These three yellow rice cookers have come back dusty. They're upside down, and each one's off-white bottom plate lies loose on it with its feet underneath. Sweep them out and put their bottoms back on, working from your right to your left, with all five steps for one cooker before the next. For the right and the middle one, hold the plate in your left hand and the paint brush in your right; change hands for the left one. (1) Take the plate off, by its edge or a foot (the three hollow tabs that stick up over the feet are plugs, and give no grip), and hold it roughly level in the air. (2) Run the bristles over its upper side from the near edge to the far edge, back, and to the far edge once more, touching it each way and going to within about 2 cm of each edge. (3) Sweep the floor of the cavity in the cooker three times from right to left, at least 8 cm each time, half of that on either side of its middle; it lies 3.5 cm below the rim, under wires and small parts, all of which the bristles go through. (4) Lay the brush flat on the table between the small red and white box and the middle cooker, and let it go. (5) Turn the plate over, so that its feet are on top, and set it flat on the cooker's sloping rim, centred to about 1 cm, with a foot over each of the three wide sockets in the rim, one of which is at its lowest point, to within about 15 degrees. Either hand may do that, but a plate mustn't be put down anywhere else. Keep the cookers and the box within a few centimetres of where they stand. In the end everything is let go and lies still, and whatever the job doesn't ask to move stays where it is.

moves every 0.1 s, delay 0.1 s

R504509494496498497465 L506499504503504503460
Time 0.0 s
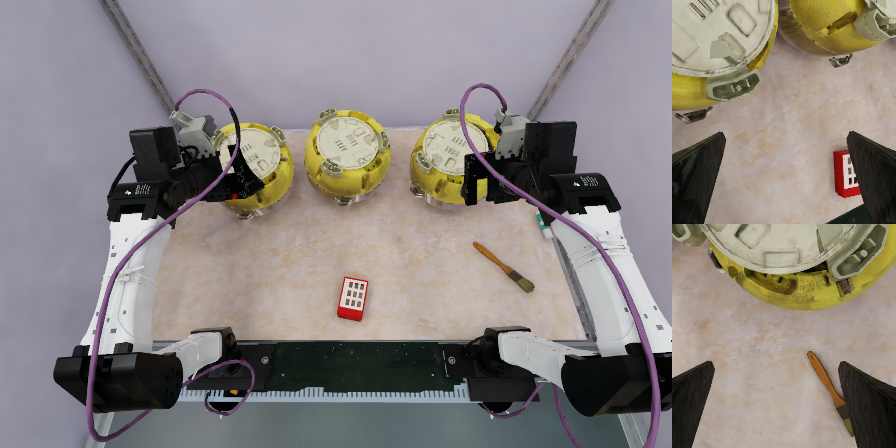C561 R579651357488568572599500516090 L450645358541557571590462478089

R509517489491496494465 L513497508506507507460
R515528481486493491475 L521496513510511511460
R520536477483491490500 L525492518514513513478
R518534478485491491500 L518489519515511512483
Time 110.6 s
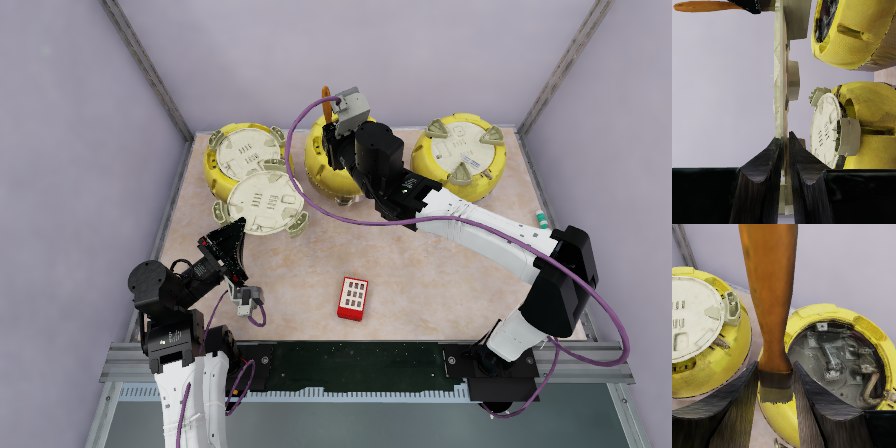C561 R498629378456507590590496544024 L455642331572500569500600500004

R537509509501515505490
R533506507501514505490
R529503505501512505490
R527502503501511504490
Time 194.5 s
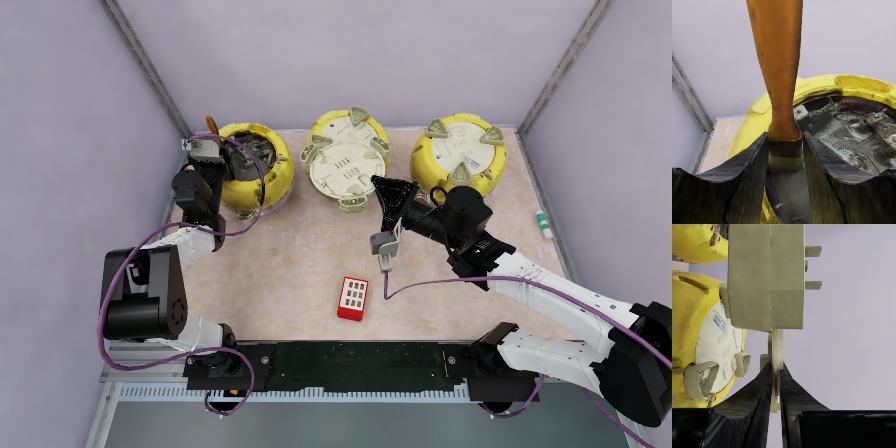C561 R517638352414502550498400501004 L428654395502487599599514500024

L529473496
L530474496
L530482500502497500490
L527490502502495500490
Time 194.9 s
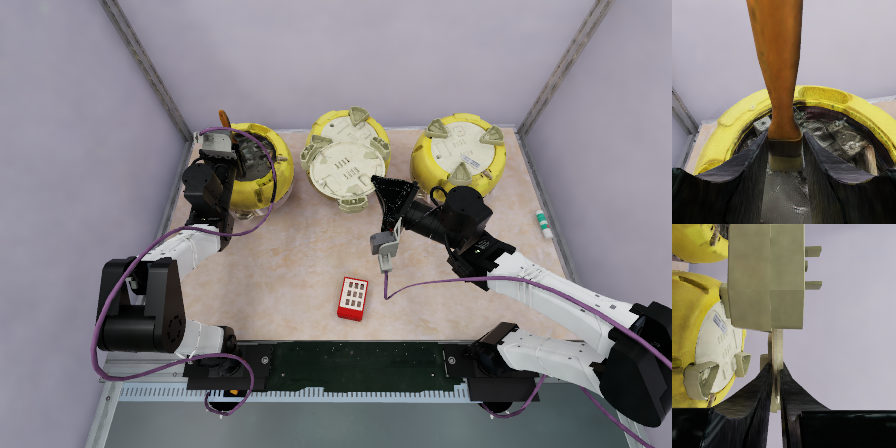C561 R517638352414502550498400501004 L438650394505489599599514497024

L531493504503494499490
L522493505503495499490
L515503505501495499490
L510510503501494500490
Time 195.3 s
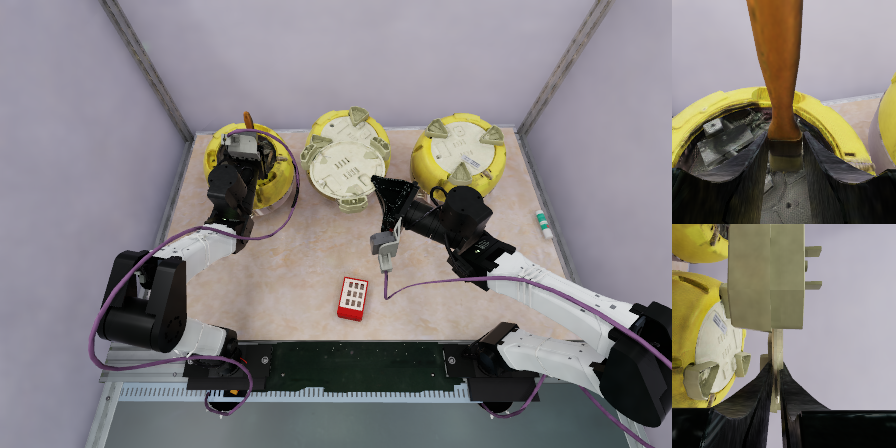C561 R517638352414502550498400501004 L450652394506490599599514496024

L511514502501494499490
L508520503500496500490
L497523503500496500490
L483509502501496499490
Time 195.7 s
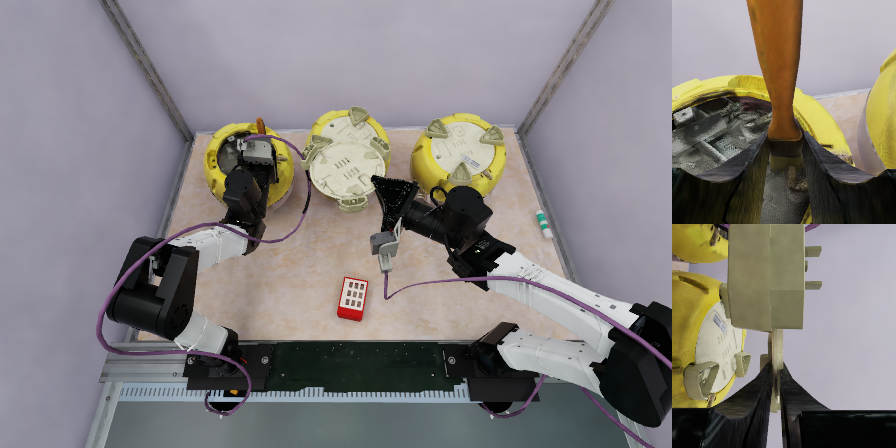C561 R517638352414502550498400501004 L455657394504490599599515497024

L476500499501496498490
L462502498498497499490
L453504498496497499490
L453506497494498499490
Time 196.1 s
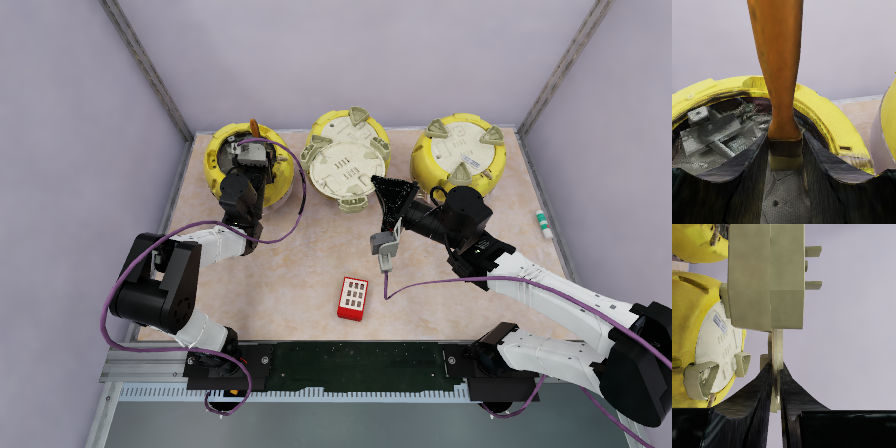C561 R517638352414502550498400501004 L449657395502486599599514500024

L456504498494500499490
L459502498494502498490
L460500498495502498490
L464497499496502498490
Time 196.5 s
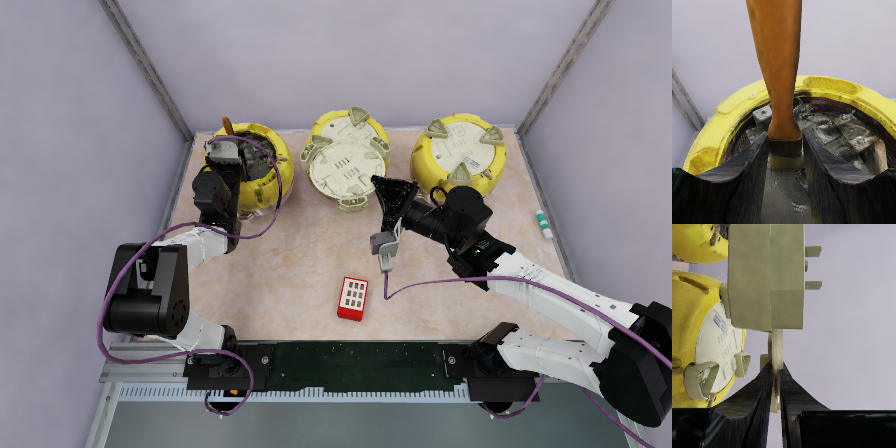C561 R517638352414502550498400501004 L434655395499486599599514503024

L471493501497502498490
L491483499497503499490
L506472496496503499490
L506474495497501499490
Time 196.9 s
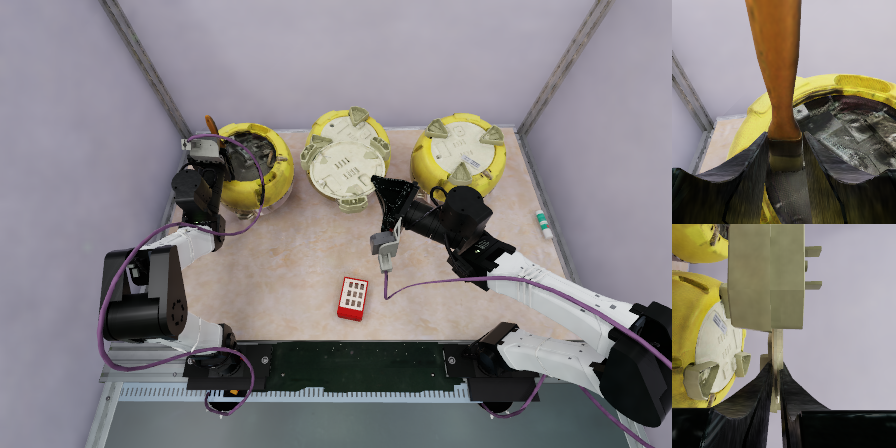C561 R517638352414502550498400501004 L428653395501488599599514500024

L504476496
L500486498
L499495500
L499493500
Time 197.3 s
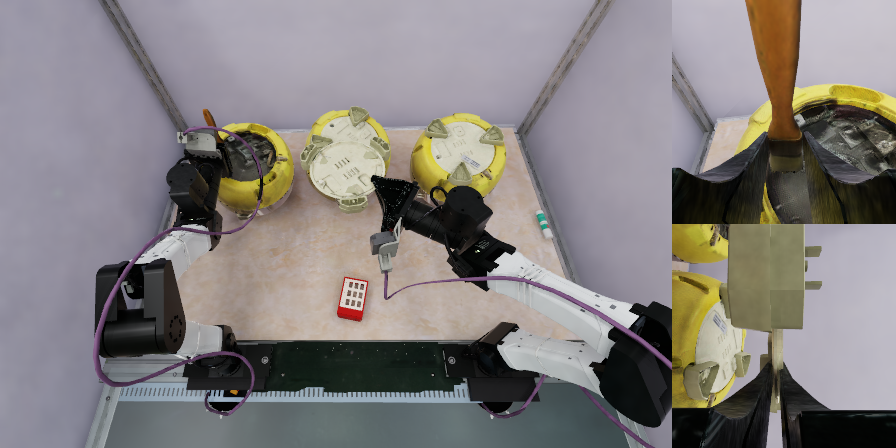C561 R517638352414502550498400501004 L428649394502489599599514499024

L498490500
L499488500
L499488500
L499491499
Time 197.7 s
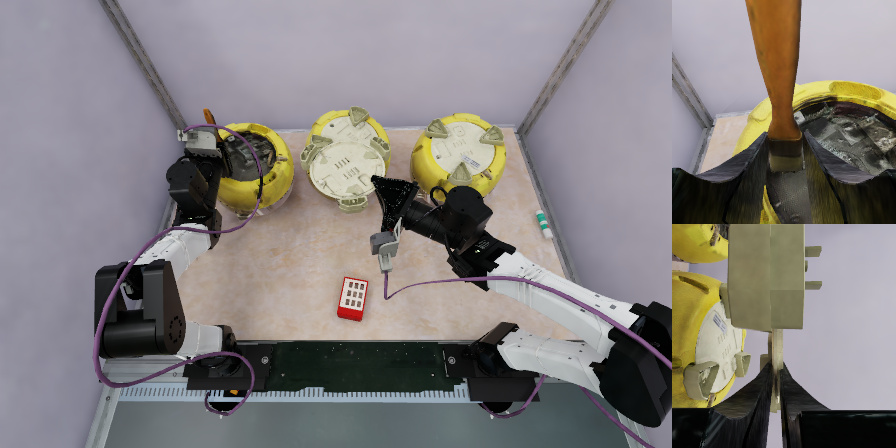C561 R517638352414502550498400501004 L428649394502491600599514499024

L499496500
hold
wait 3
R512495507500504500496 L504491500497499498490
R525490514500508500496 L507482500494499496490
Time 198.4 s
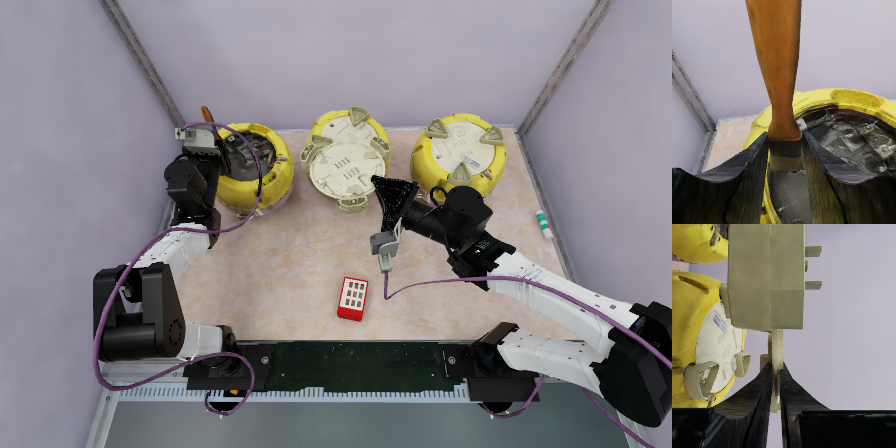C561 R517638352414502550498400501004 L428647394502490599599514500024

R525490513500508500496 L507482499494499496490
R532485515500510500496 L507480496493499495490
R533482515501511500496 L506488494490499495490
R540479519500513500496 L508490494487499494490
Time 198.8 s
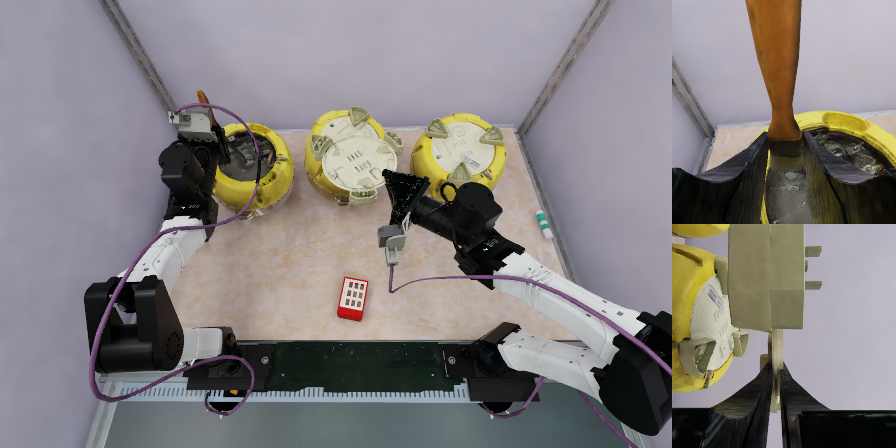C561 R524637356418503557498400502004 L431637394501491600599511500024

R530480515501510500496 L506496495489499495490
R531477515501511501496 L505496493490499495490
R532477514501511501496 L504499492489499495490
R540476518501514500496 L506495491489500495490
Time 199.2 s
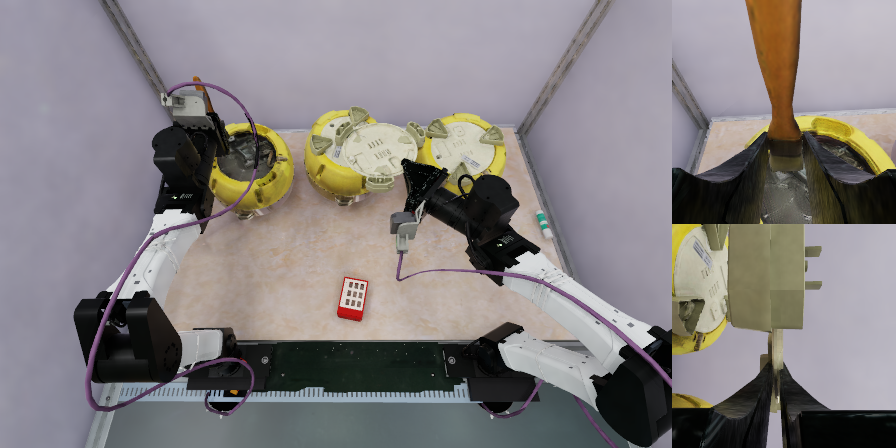C561 R533635360424503565498400503004 L433631392500498600600506500024

R534476514501511501496 L505494492492500496490
R533476513502511500496 L510499487491502500490
R534476513501511500496 L515507484489504503490
R541475516501514500496 L520511481486506505490
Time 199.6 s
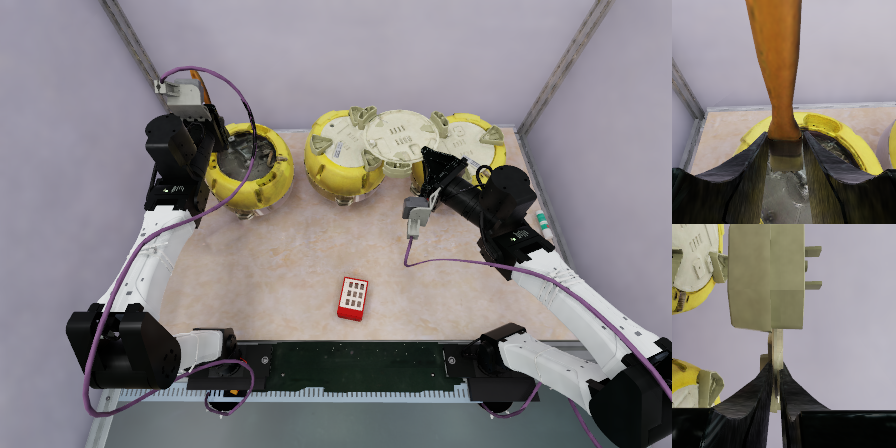C561 R544631365433503574498400503004 L435627390501504600600503499024

R532477512501511500496 L515509485489505505490
R532478511501511500496 L518513482488507507490
R534479512501511500496 L523519479485509509490
R535479512501511500496 L525521480485509509490
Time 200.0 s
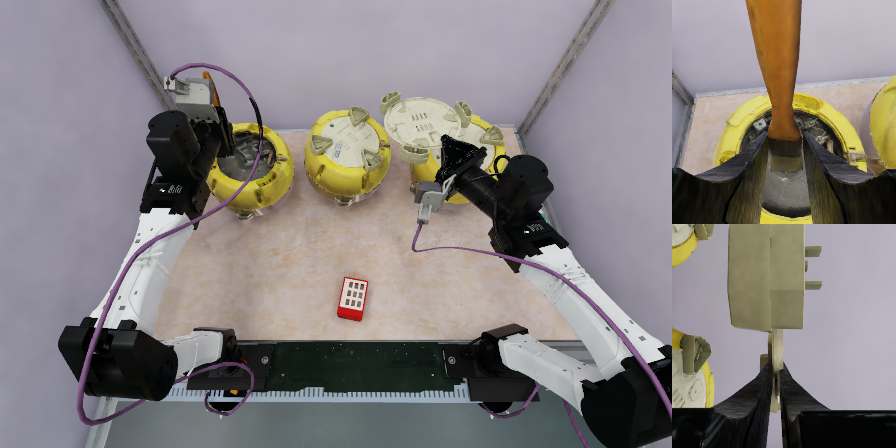C561 R553627369441503581499400503004 L441628385506514599600506493024

R533478511501511500496 L528523478484511510490
R527482510500509500496 L528526476483511511490
R522486508500507500496 L524526478484510510490
R516490507500505500496 L525529477484510511490
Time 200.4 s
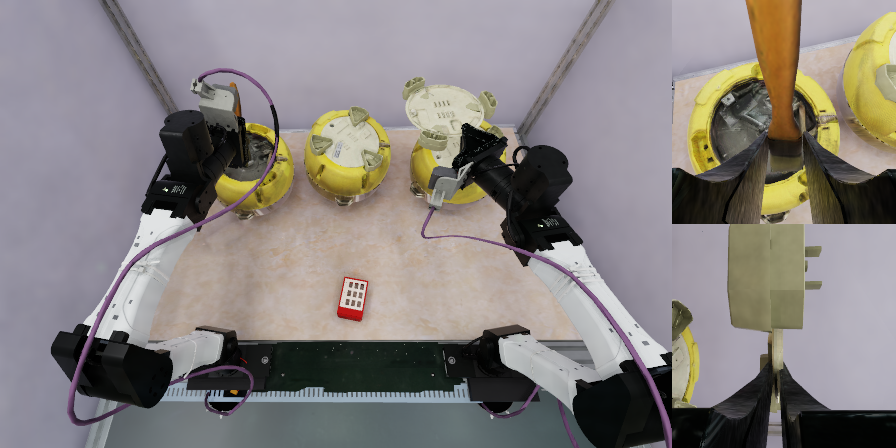C561 R563622372450502586499400502004 L451632379516528595597511480024

R509494505499503500496 L524531476484511511490
R504494504 L522530478485510511490
R504493503 L523531477485511511490
R504492503 L523533478485511512490
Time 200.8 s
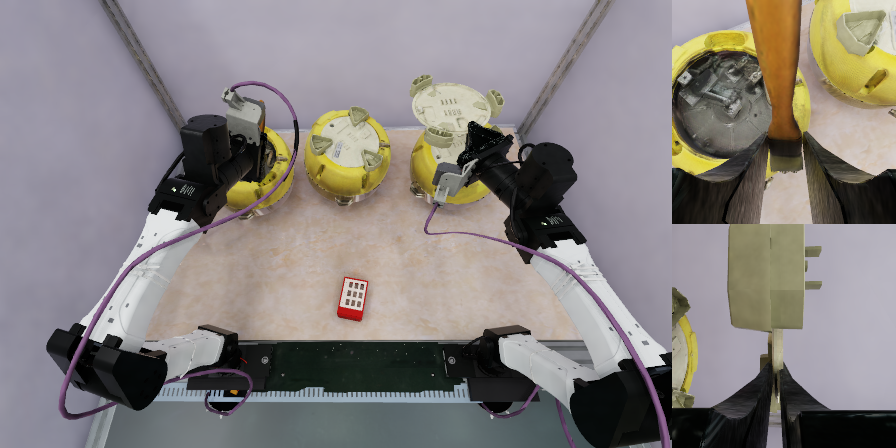C561 R565622373452503588499400503004 L459638371523542588594515468024

R504491503 L522534480485510511490
R503492503 L523538481484511512490
R502496502 L523541481484511513490
L521540482485510513490
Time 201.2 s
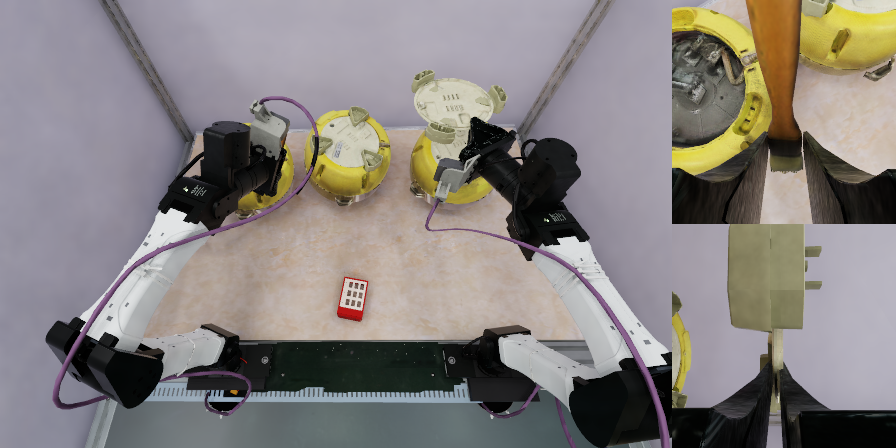C561 R565620374452502588499400502004 L467645365529554579588518456024

R501502500 L522541480485511514490
R501502500 L522541480485511514490
L520538482486510513490
L520540482485510514490
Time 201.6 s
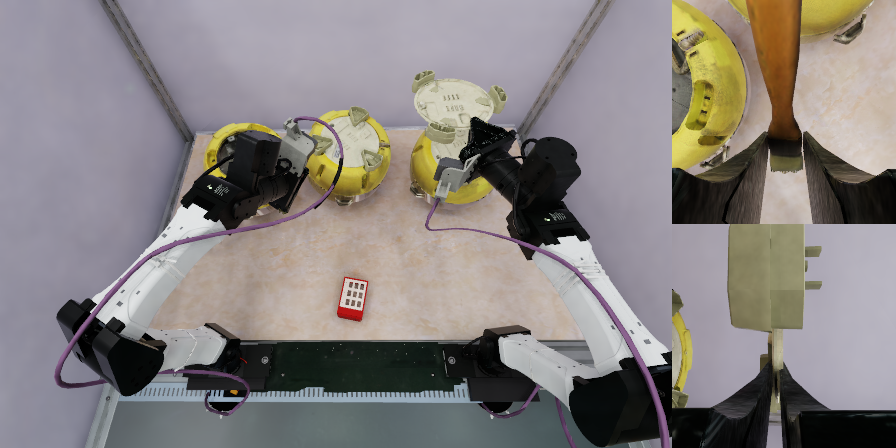C561 R566620374453503588499400503004 L475654358531566568580520444024

L520541481485510515490
L518538482487510514490
L518541481486510515490
L517542480486510516490
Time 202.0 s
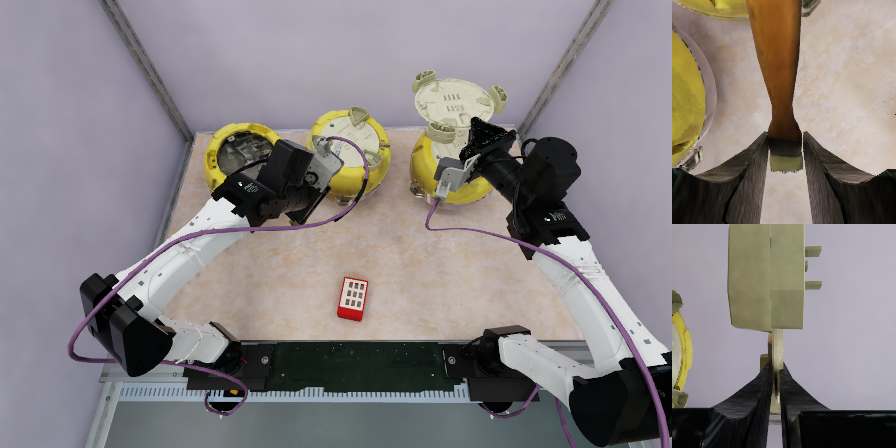C561 R566620374453503588499400503004 L483663353530577556572521434024

L515540483487509515490
L516543482486510516490
L515544482485510517490
L513539484487509516490
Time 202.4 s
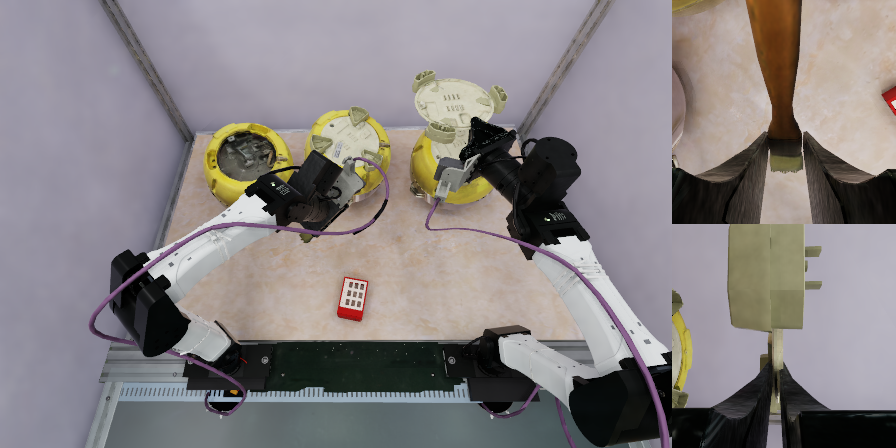C561 R566620374453503588499400503004 L490673348525586545563521425024

L513543484485509517490
L511545483484508518490
L508539486486507516490
L507544488483507517490
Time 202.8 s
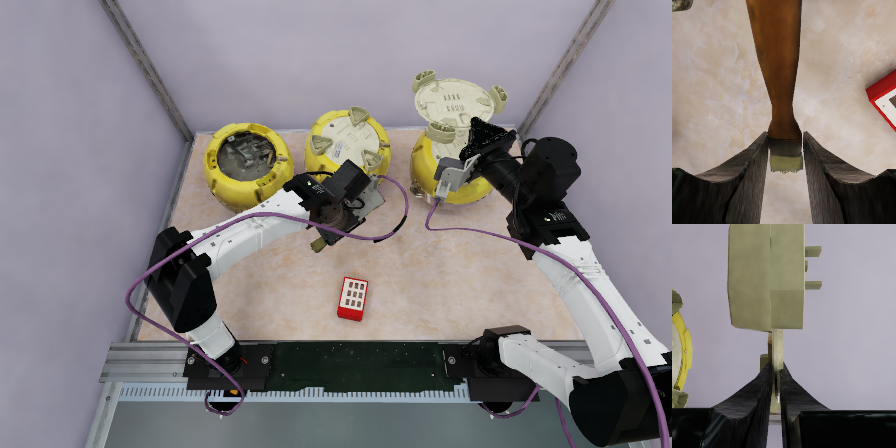C561 R566620374453503588499400503004 L497683345517593533554519418024

L504544489481507517490
L503538492483506515490
L499539491481505514490
L494534489481504512490
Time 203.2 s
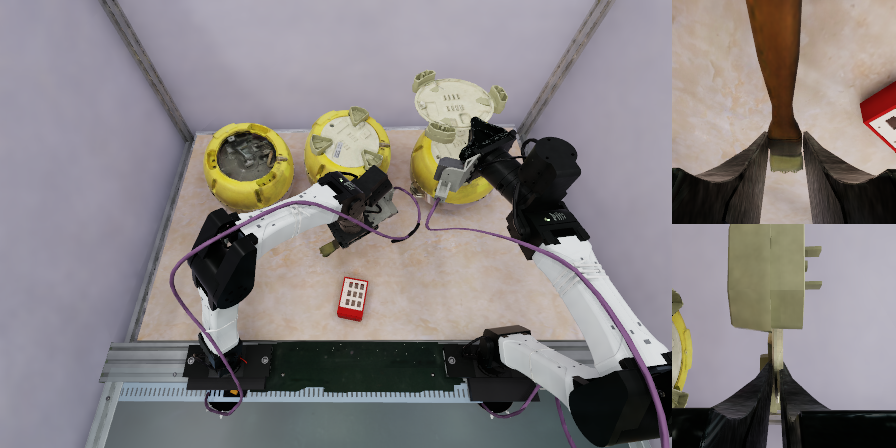C561 R566620374453503588499400503004 L502693346507597522549516414024

L494530492482503510490
L492527492483503509490
L489524490485502508490
L486521491487501507490
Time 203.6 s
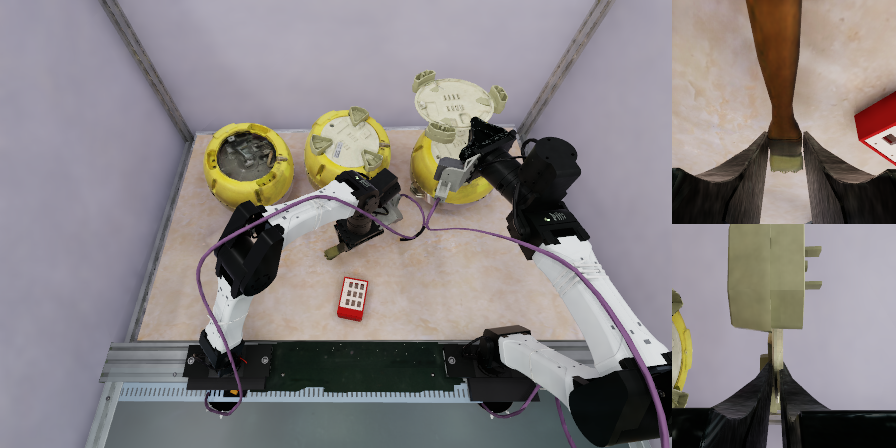C561 R566620374453503588499400503004 L505700346501599512546510412024

L485520492488501506490
L486520492489501506490
L488520493489501505490
L488520492489501505490
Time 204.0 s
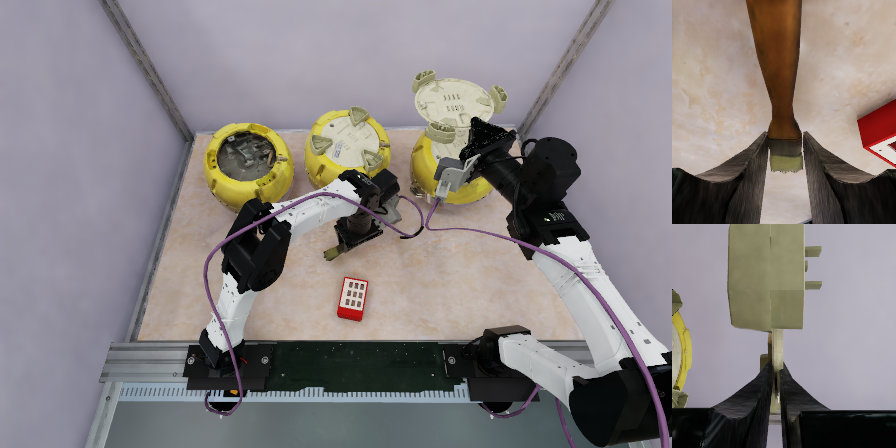C561 R566620374453503588499400502004 L504703347500600508546507411024

L488519492490501505490
L488516492491501505490
L488513491491501505490
L489511491492501504490
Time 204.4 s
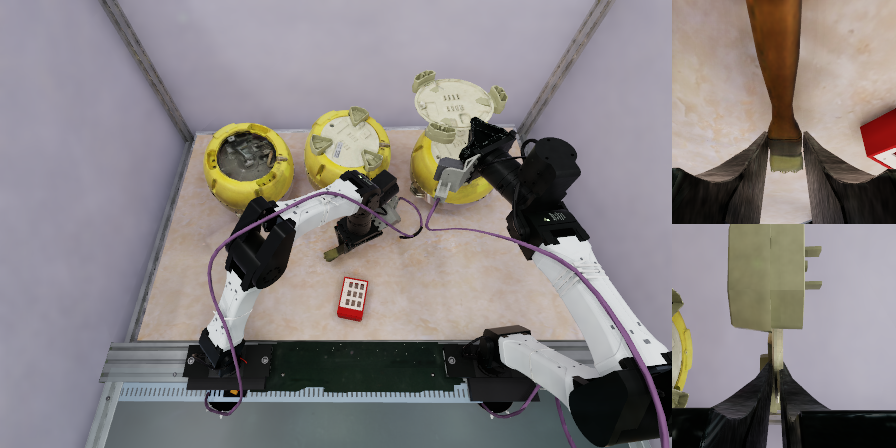C561 R566620374453503588499400502004 L504705347499600505546505411024

L488511491492501504490
L487511490492501504490
L487511490492501504490
L488511491492501505490
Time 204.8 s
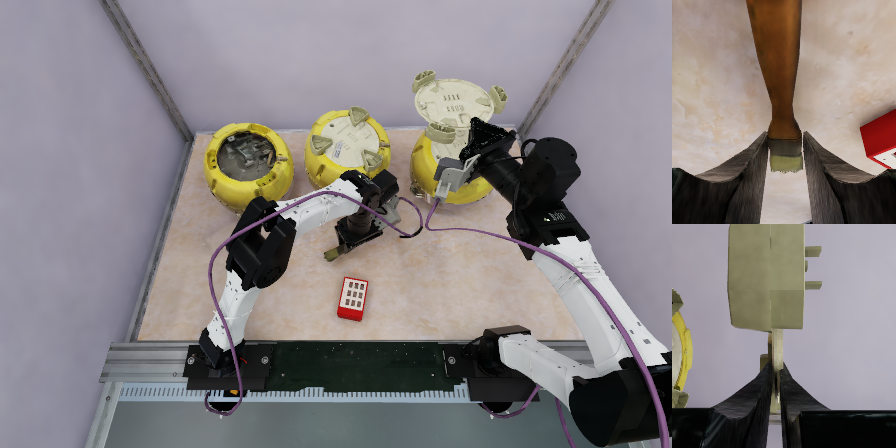C561 R566620374453503588499400502004 L504705347499600504546504411024

L490510491494500504490
L493507492496500503490
L497501495
L499499498
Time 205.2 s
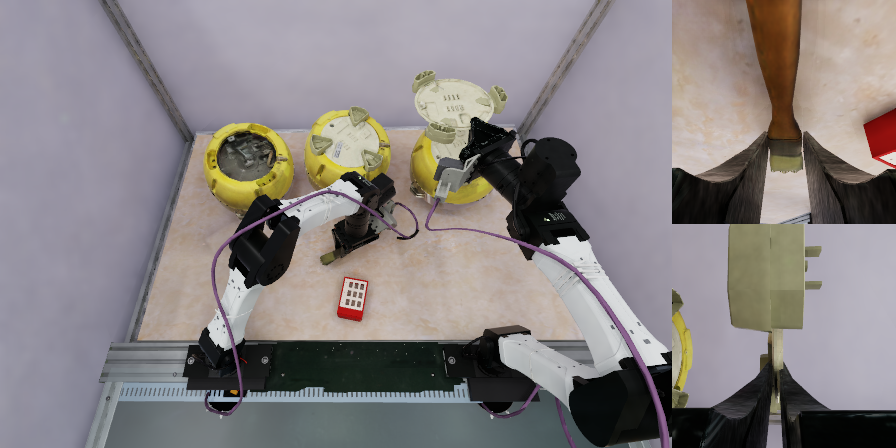C561 R566620374453503588499400502004 L501708345495600499546501411024

L500498500
L501497501
L501497501
L501497501
L501497501
L501497500
L501497500
L500497500
L500497500
L500497500
L501497501
L501497501
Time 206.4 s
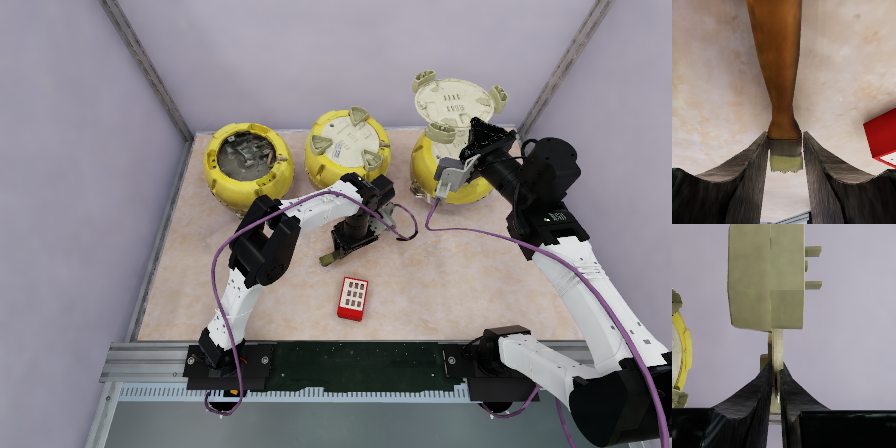C561 R566620374453503588499400502004 L501708345495600498546500411024

L501497501
L501497501
L501498501
hold
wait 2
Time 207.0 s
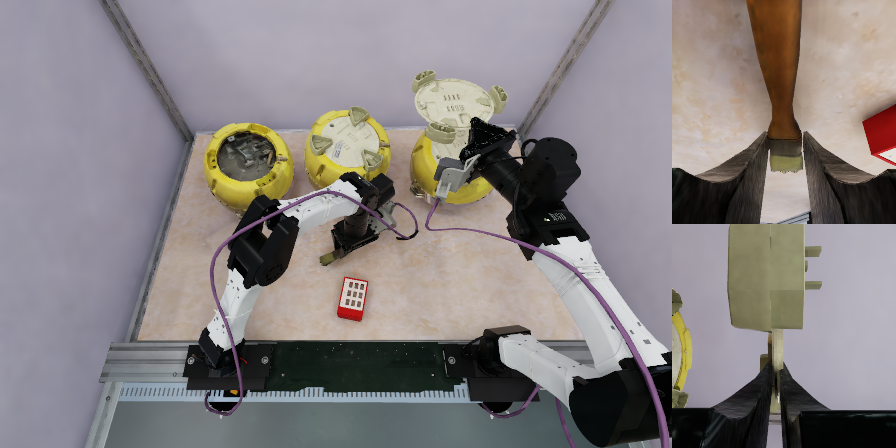C561 R566620374453503588499400502004 L501708345496600498546501411024

L500507501
L500514501
L500520501
L500525501
L502521502
L502517503
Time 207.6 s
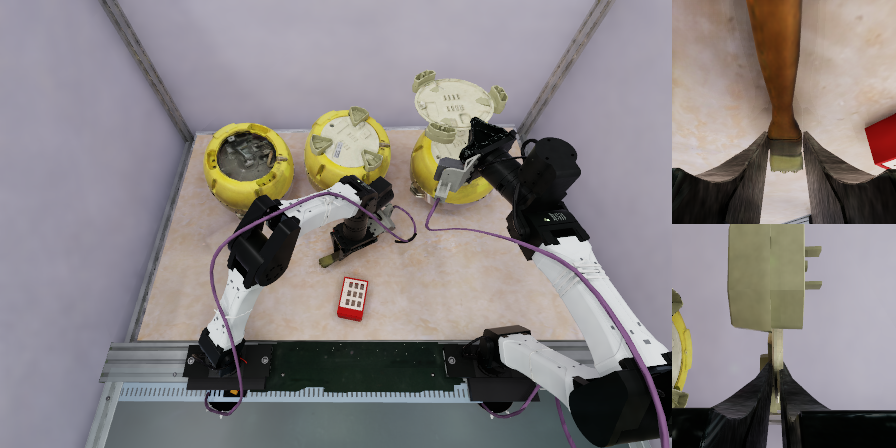C561 R566620374453503588499400502004 L500710344495600498546501411024

L502514503500501500526
L501513502499501501526
L500513501499501501525
L500513500
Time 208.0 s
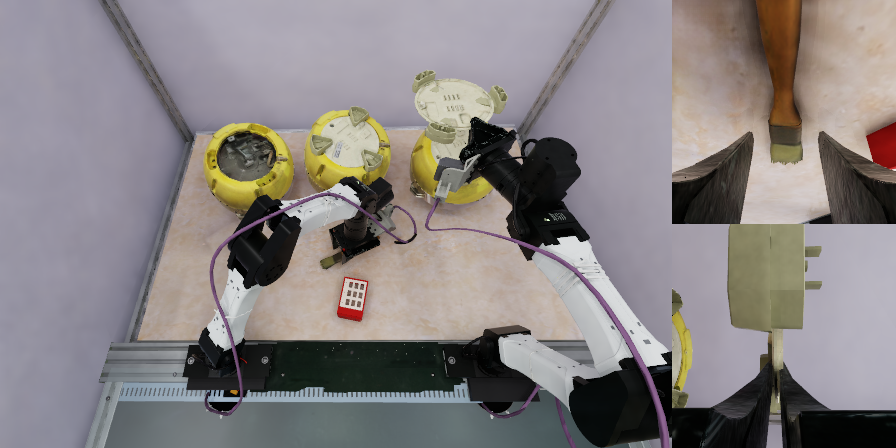C561 R566620374453503588499400502004 L501711345497600499546501411048

L500513500
L499512499
L498509499
R500500500490500519496 L499496499
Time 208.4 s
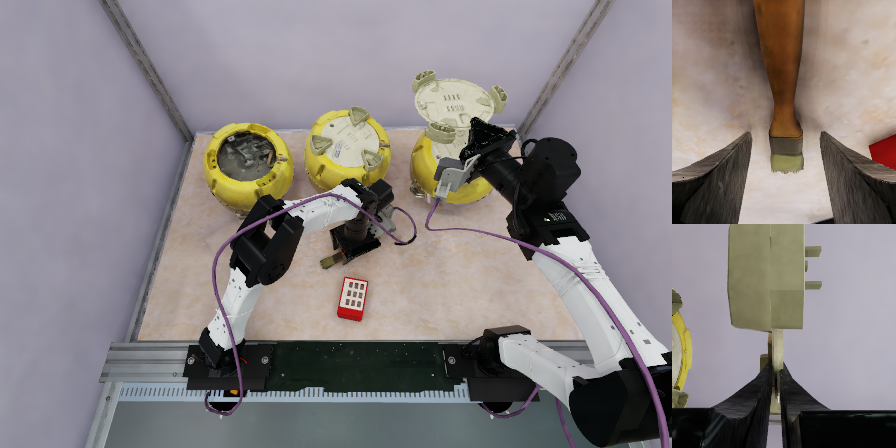C561 R566620374453503588499400502004 L501714345496600499545501411049

R500500500479500539496 L499484500
R500499500470500556496 L499475500
R500495500465501566496 L500466501
R499494501464500567496 L501454500500504498538
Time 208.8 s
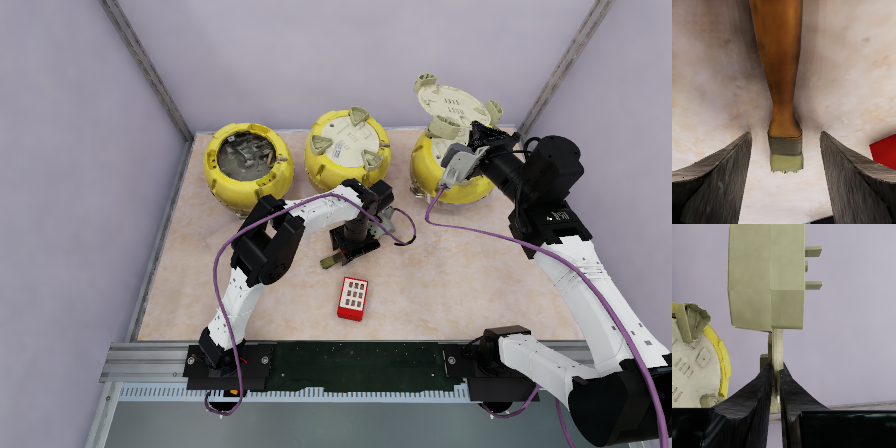C561 R567621374454502589531407518004 L501713345495600498545500411049

R495500501463498566496 L499445497500508496538
R494506502468497554496 L497446495500509495527
R492507501467496557496 L497439492500513489500
R492504500465496561496 L498434491501517484500
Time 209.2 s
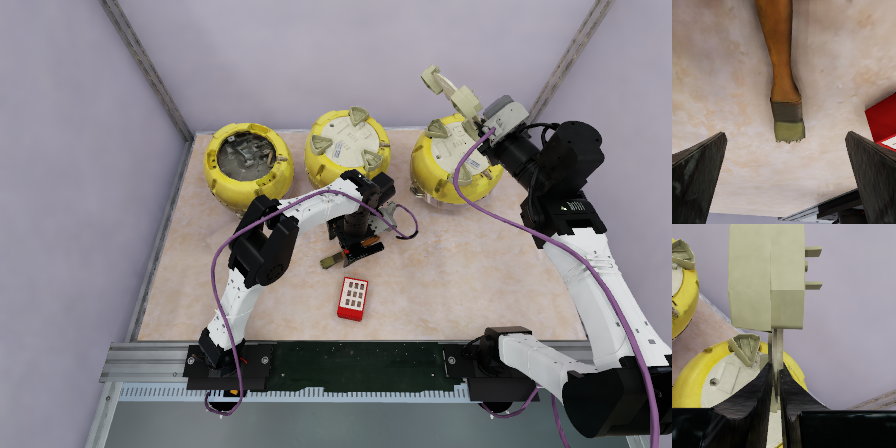C561 R568619374455500590576448538004 L500705345495600497539499408087

R493499500473497548496 L500445493501514485500
R492497499472497551496 L497448494502514483500
R491496498470496556496 L495455493501514482500
R492496499465496565496 L494456493502514478500
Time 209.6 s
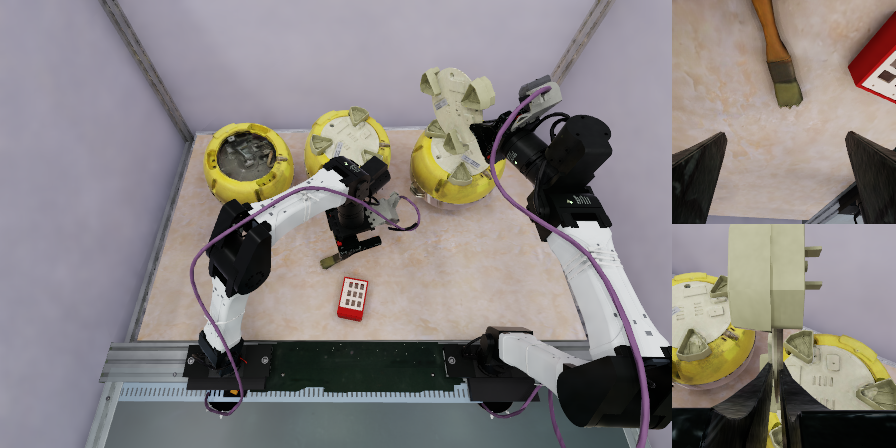C561 R568621374455502589589502545004 L500691344507600498526496404087

R494495501463497570496 L497452497505514474500
R492492501463497573496 L500450501508513470500
R492489500464497574496 L502451505509512469500
R493491500463497574496 L499454507509512468500
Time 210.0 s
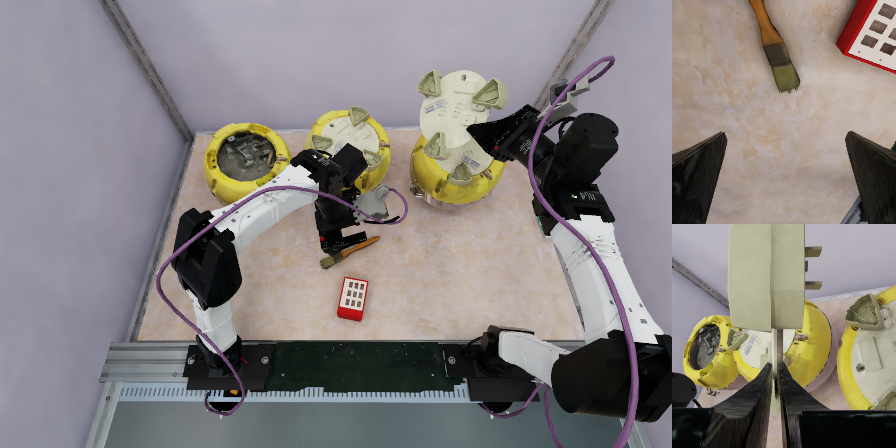C561 R569621374455503589566568531004 L496681343526597499515495401087

R494497501462497574496 L497455509510512468500
R486504497470492552496 L492454508510513468500
R479508492480488531496 L489451507511514468500
R470511486489482512496 L485449503511515468500
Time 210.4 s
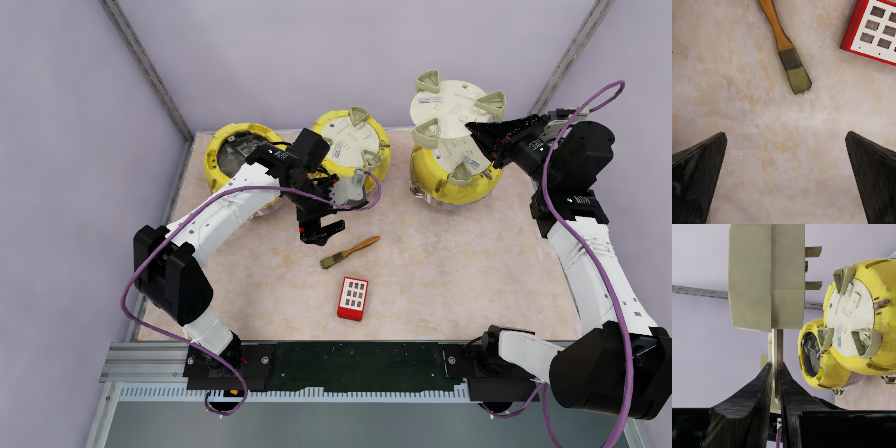C561 R567621373453502588512599504004 L490672346549587502507498400087

R464515481495479501496 L482449499511517469500
R468515483497481498496 L488458494508515475500
R466520481498479496496 L489458486507517476500
R466524479499478494496 L488455481506518476500
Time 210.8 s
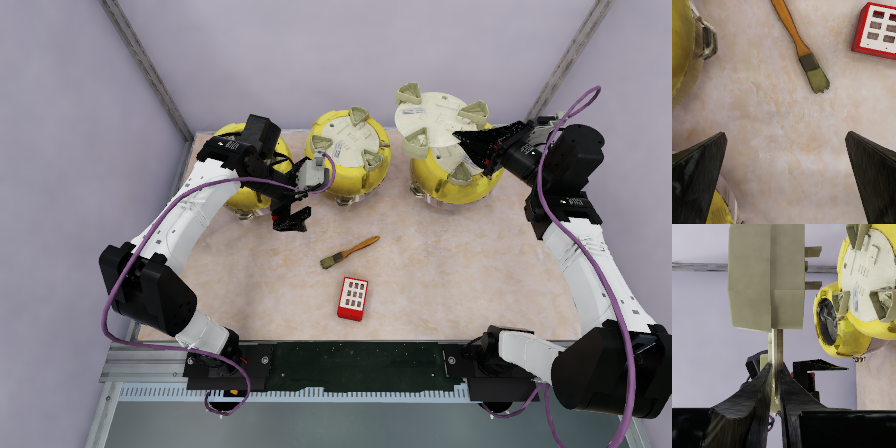C561 R560623369441503580505600500004 L482663350567574504499506400087

R471523482499481493496 L491457482506515478500
R468526479499478492496 L492450482507513477500
R467529476500476492496 L497450478506514476500
R462534471499473492496 L504452477506513477500
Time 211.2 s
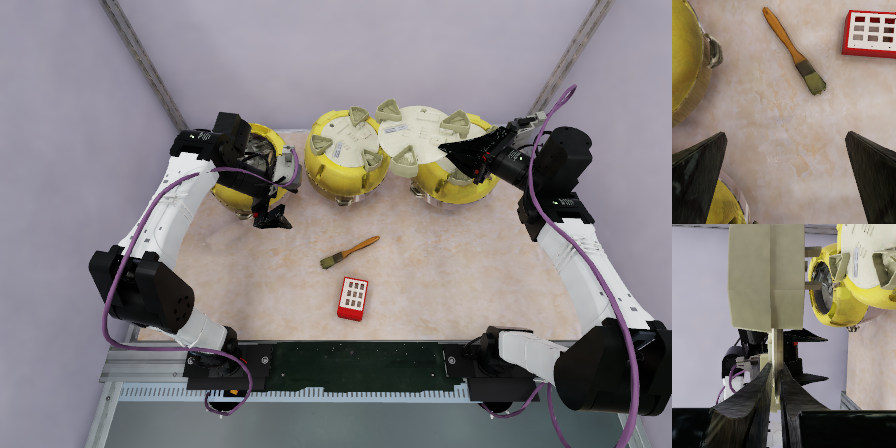C561 R552626364428505570509600503004 L476656348578563498489510401087

R460538468499471492496 L510458479505510478500
R471531475498478493496 L514472482502508483500
R473530475499478494496 L512478486500505488500
R472531473499477494496 L509481489500503491500
